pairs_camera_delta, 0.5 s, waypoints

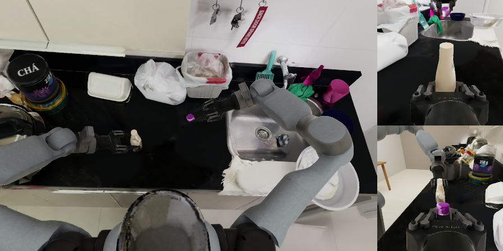R 12 -31 1024, -93 34 13, -25 -86 45, 28. L -217 68 1079, 77 2 63, 30 87 -39, 44. Camera 1296, 10 -44 -89

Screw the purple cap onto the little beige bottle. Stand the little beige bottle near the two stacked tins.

R: position x=-178 y=+31 z=-44 rotation rx=-2.1 ry=-18.6 rz=+0.4 grip=-28 | L: rotation rx=-0.1 ry=-0.1 rz=+0.0 grip=-44
